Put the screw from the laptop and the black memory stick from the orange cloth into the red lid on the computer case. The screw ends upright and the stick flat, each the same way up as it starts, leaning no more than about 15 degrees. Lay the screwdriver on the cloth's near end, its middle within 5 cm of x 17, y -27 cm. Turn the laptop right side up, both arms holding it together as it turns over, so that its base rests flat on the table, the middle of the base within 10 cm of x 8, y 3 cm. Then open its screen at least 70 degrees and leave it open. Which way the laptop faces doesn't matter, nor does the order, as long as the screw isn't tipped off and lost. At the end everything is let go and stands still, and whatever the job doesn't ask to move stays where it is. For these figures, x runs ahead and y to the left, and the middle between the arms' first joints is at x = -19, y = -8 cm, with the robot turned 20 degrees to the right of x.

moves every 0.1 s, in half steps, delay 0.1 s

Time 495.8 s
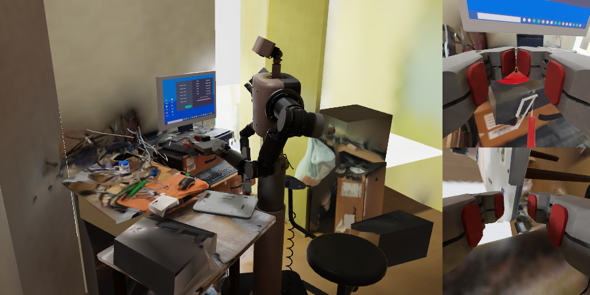C520 R535721692500547412500588547044e574663828 L465672767451506587587501550010e536657622

hold
hold
hold
hold
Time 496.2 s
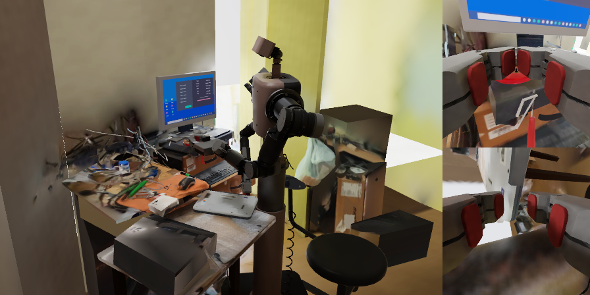C520 R535721692500547412500588547044e574663828 L465672767451506587587501550010e536657622

hold
hold
hold
hold
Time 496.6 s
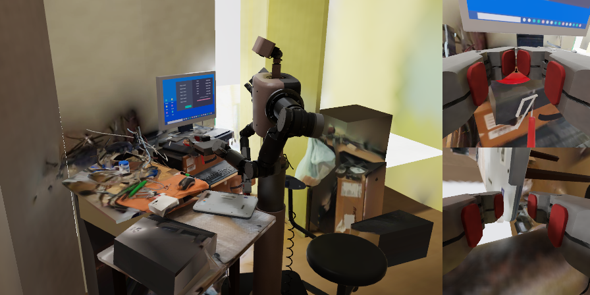C520 R535721692500547412500588547044e574663828 L465672767451506587587501550010e536657622

hold
hold
hold
hold
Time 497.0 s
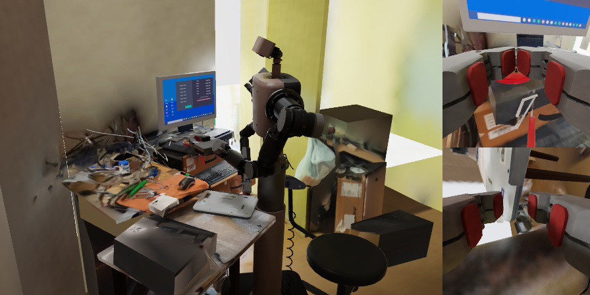C520 R535721692500547412500588547045e574663828 L465672767451506587587501550010e536657622

hold
hold
hold
hold
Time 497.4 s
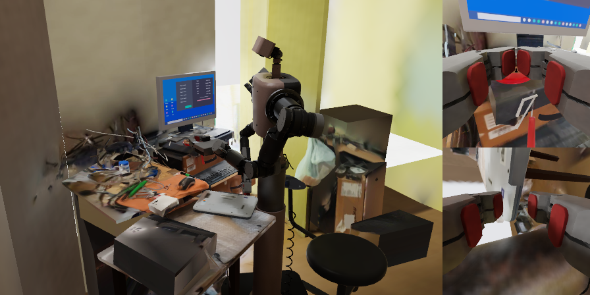C520 R535721692500547412500588547045e574663828 L465672767451506587587501550010e536657622

hold
hold
hold
hold
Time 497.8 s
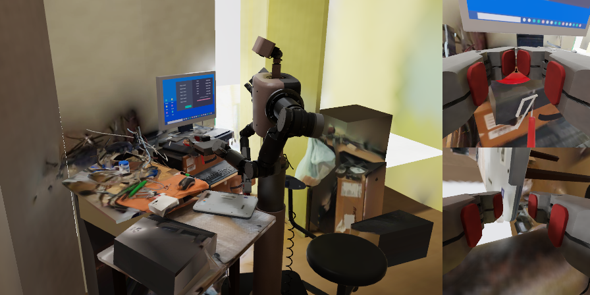C520 R535721692500547412500588547046e574663828 L465672767451506587587501550010e536657622

hold
hold
hold
hold
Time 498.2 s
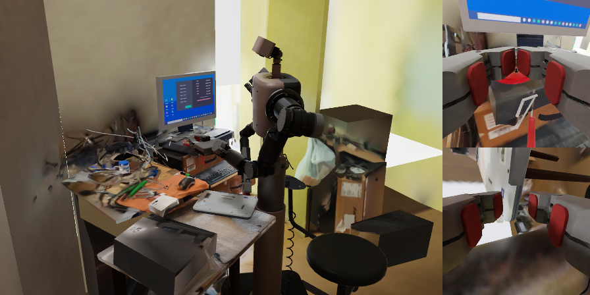C520 R535721692500547412500588547046e574663828 L465672767451506587587501550010e536657622

L498504500
L498508500
L500508500
L500508500
